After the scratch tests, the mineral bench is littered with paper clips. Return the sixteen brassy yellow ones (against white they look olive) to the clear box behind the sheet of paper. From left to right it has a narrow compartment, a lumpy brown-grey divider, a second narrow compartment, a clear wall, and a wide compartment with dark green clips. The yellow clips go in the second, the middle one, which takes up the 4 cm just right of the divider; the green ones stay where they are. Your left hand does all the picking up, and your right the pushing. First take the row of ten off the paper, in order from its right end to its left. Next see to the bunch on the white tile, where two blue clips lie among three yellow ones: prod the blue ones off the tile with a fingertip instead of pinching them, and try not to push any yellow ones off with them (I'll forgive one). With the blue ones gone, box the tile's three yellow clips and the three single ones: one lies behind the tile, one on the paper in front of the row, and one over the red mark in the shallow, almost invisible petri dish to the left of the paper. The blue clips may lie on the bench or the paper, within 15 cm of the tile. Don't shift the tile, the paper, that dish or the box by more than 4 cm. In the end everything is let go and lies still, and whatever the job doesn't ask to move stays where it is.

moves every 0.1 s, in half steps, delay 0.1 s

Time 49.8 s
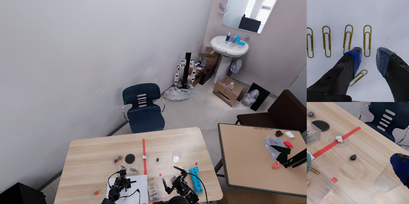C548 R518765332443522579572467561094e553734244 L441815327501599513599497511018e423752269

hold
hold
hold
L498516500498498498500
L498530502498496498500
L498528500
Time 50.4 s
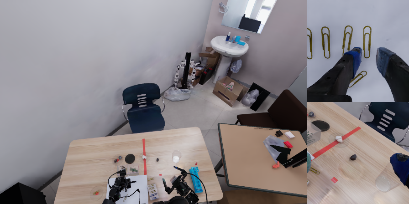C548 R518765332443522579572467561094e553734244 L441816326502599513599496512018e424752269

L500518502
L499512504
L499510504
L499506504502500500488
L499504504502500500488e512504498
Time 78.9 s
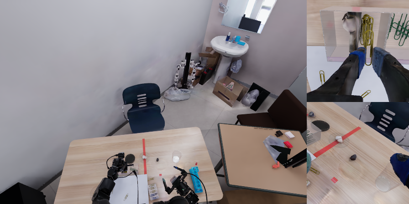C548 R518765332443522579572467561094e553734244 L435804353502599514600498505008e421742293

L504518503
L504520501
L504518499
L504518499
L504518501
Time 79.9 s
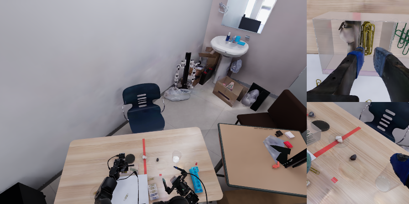C548 R518765332443522579572467561094e553734244 L435810354501599514600498505011e424743295

L504502501
L504502501
L504502501
L504502501
L504502501
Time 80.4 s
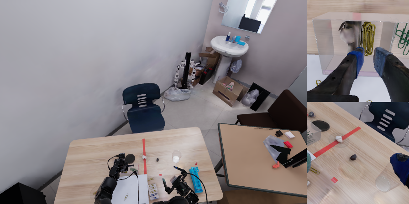C548 R518765332443522579572467561094e553734244 L435810354501599514600498505011e424743295

hold
hold
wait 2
L499470496500500500508
L495440495500500500508
L477454477502502500500
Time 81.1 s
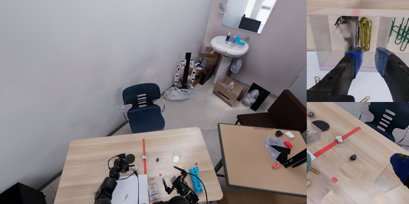C548 R518765332443522579572467561094e553734244 L436807353502599513600498504017e423743294

L462482454502504500500
L461502444
L461506444498502500500
L461506446500504498500
L459510448
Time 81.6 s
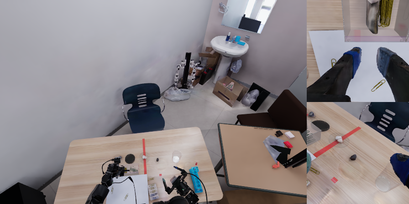C548 R518765332443522579572467561094e553734244 L428804342503599513600497501019e413742284

L460516452500502500500
L464522455500504498500
L464524455
L476512472
L483510479500502500500
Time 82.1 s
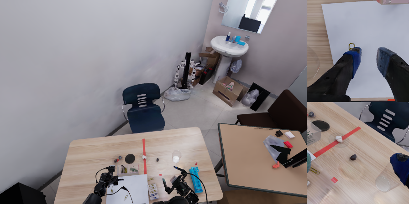C548 R518765332443522579572467561094e553734244 L419809330504599512600497498019e407740273

L482510483
L479514479
L482510483
L484508486
L486506488500500500500
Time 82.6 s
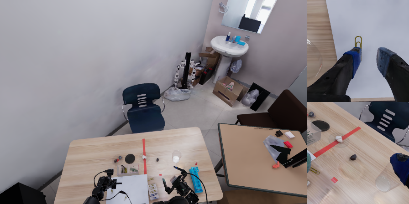C548 R518765332443522579572467561094e553734244 L417812325504599513600496497019e406739269

L485506490
L483506490
L485506490
L487504492
L490500497
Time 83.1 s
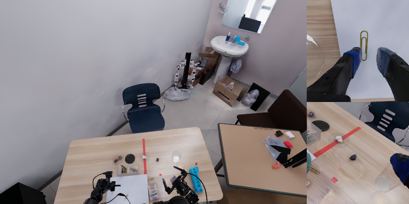C548 R518765332443522579572467561094e553734244 L415814323505599513600495496019e405739268

L492498501
L494498501
L494498501
L494498501
L494498501
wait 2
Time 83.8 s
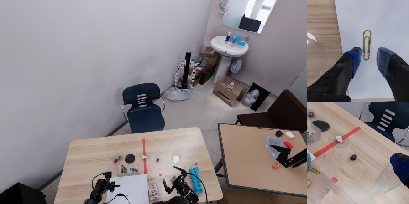C548 R518765332443522579572467561094e553734244 L414814323505599513600496496019e405739267

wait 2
L501516494
L502532488
L504530486
L507522491
L505516497
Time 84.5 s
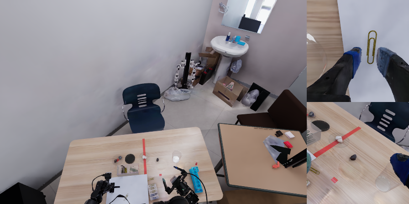C548 R518765332443522579572467561094e553734244 L413818321504599513600496498019e406740267

L505514497
L506510499500502500487
L506506499500502500487
L506504499498502500494
L508504499
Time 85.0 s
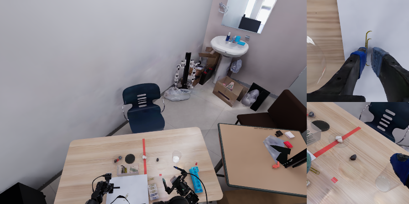C548 R518765332443522579572467561094e553734244 L413820321503599514600497497005e407740267

L508504499
L508502497
L508502497
L506484499500500500500
L506468501502496500500
L516432516504488501500
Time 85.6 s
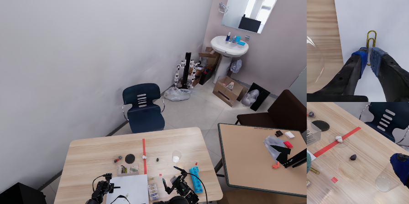C548 R518765332443522579572467561094e553734244 L413820321503599513600497498003e407740267

L519402535505480505500
L517430535508490501500
L505472519506498499500
L492494501
L492496501
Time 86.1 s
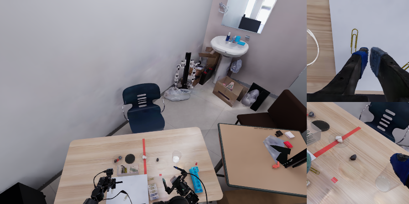C548 R518765332443522579572467561094e553734244 L419806325503599515600497505002e404738267

L492496501
L492496501
L492496501
L496498499
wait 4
L493512495500506500517
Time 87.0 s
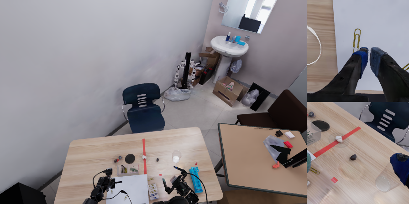C548 R518765332443522579572467561094e553734244 L418806325502599515600497506002e404738267

L489524490498510498517
L488528486496508497509
L491522489498508498500
L495518491498506498500
L495518491498506498500
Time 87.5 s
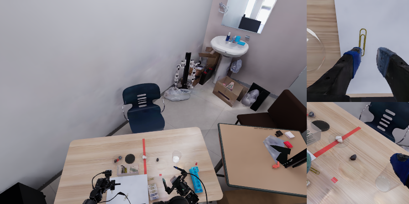C548 R518765332443522579572467561094e553734244 L416810324504599515600496500018e404738266

L497516492498506498500
L499516492498506498500
L497516492498506498500
L499512494
L503508496
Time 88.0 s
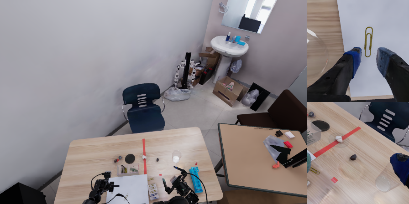C548 R518765332443522579572467561094e553734244 L413813322506599513600494496018e404738266

L504504499
L504504499
L504502499
L504502499
L504502499
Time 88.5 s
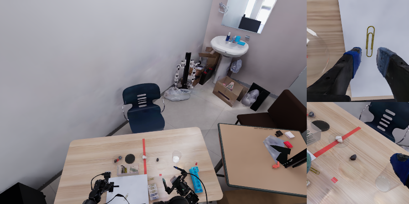C548 R518765332443522579572467561094e553734244 L413814322506599513600494496018e404738266

hold
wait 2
L506518499
L508534499500502500500
L504530499
L495516503
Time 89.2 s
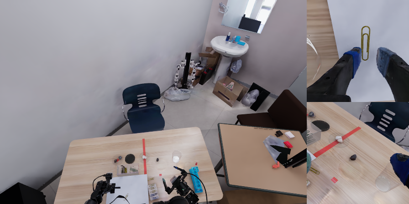C548 R518765332443522579572467561094e553734244 L415818320508599512600493495018e406740267

L495510505
L497512504
L500508502500500500487
L500506502502500502487
L505504505504500501495
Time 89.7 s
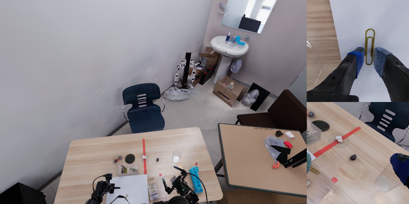C548 R518765332443522579572467561094e553734244 L414820321506599512600495495009e407741268

L508504503
L508504503
L508504503
L508486503502498502500
L507468505503494505500
L517432521505486505500
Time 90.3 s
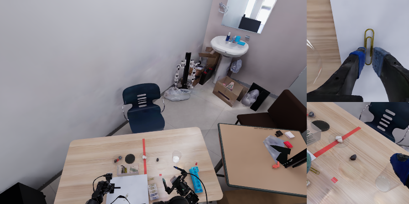C548 R518765332443522579572467561094e553734244 L415819321505599513600496496007e406740267

L523404536505476505500
L522432533508486499500
L507472521506498499500
L493494503
L494496501
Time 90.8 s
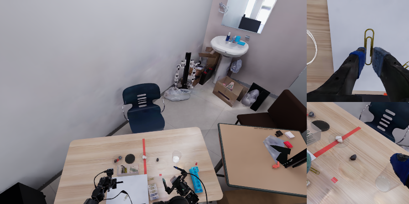C548 R518765332443522579572467561094e553734244 L420807325503599515600497506007e405738267

L493496503
L493496503
L496498501
L498498502
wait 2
L519494523
L538488546
L537492536
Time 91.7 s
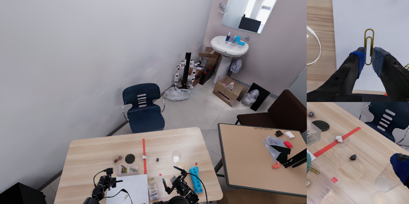C548 R518765332443522579572467561094e553734244 L420805328500599515600499507007e405739269

L534496533
L535496541498502502500
L544492547
L539494550
L533498555
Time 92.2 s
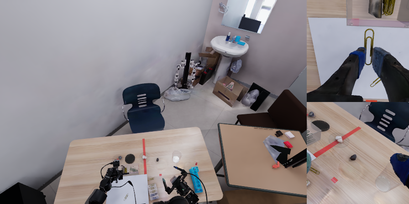C548 R518765332443522579572467561094e553734244 L429803338502599516600497505007e411742279

L531498553500502500500
L524506544
L517514537
L515514534498502500500
L511510526
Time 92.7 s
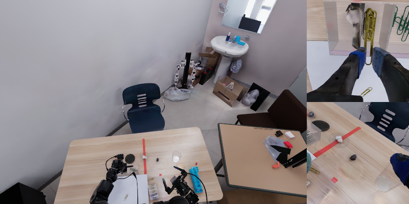C548 R518765332443522579572467561094e553734244 L435804351501599515600498505007e419743291

L506516513
L504520503
L505522497
L505520497
L507520497
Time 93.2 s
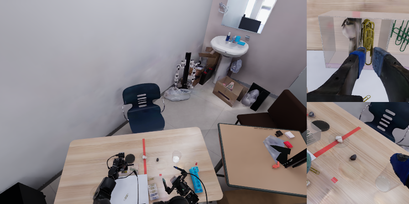C548 R518765332443522579572467561094e553734244 L435807354501599515600498506007e422743294

L505520497
L505514497
L507510495498504500505
L507510497500504500505
L506508499
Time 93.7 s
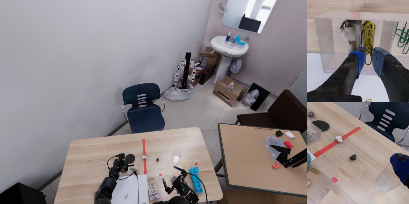C548 R518765332443522579572467561094e553734244 L435809354501599515600498505010e423743295

L507506497
L507506497
L507504497
L507504497
L505504497
L504502499
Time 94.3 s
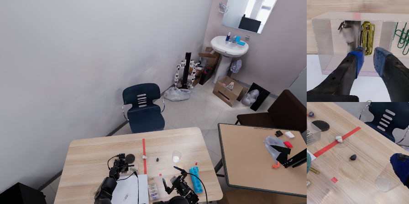C548 R518765332443522579572467561094e553734244 L435810354501599515600498504011e424743295

L502502498
hold
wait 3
R493506495495502491460 L498472498
R487512492492504485460 L498446498
R481512489490504484460 L496452487502514500500
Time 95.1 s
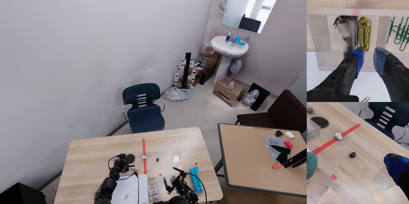C548 R517765332445526580571465561070e553734243 L437808353502599514600498504011e422743294

R480514487486502484460 L495470475504528501500
R480510487484504484460 L497486461502536500500
R482510487486504486470 L502494458500540500500
R480510487484504488486 L500494460500542500505
R482512487482506487500 L500496460500540498505
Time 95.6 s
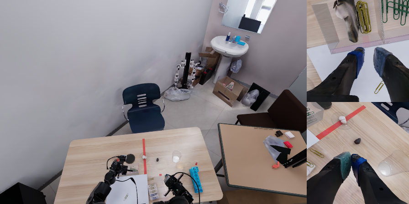C548 R514769329454545577568462563000e551734242 L436802346505599516597499476012e414741287

R477508491483506490500 L498496459502540498500
R479508493481506489500 L498494459502540500500
R479506493481506491500 L498494459500540500500
R477504493481506493500 L500494460500540498500
R477508491478508495500 L498496459502540498500
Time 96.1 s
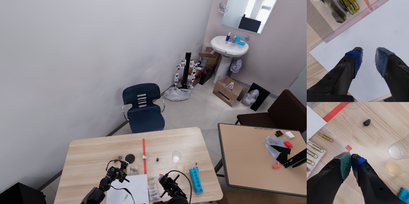C548 R510772326465564569568467565000e547739244 L436800336512598514582498442015e407738280

R477506491478508497500 L498496459502540498500
R479508491476510499500 L498496457500540498500
R479506493476510499500 L498494459500540500500
R477506495476510501500 L497496475500524500500
R477506495478510501500 L499498492500506500500
